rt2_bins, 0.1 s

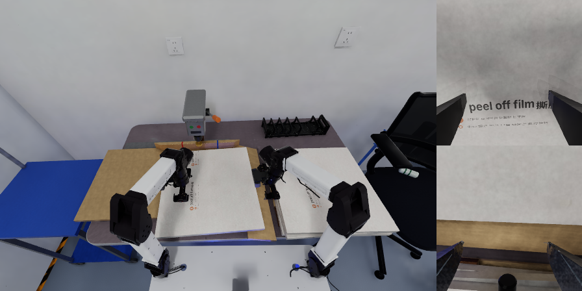R 286 -128 107, -3 20 -98, 100 10 -1, 88. L 278 224 111, -2 0 -100, 100 3 -2, 88. Camera -119 55 863, 67 2 -75, 0 -100 -3

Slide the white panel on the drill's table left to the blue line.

0 128 128 118 128 128 128 0 128 128 128 128 128 128 0
